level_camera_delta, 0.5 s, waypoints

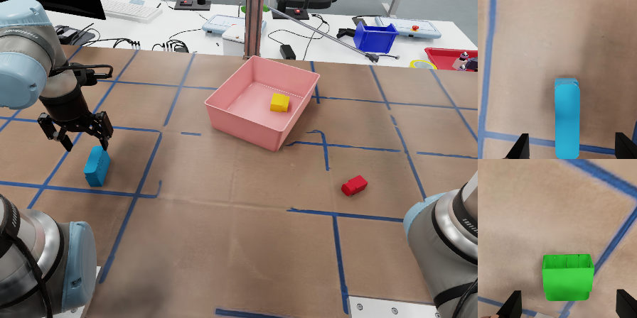R 595 539 155, -32 94 -12, 34 0 -94, 88. L -353 514 494, 0 100 0, 100 0 7, 80. Camera 611, 2 74 67, 100 -2 0

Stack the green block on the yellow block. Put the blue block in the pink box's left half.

R488534494500497500500 L498539503500500500478
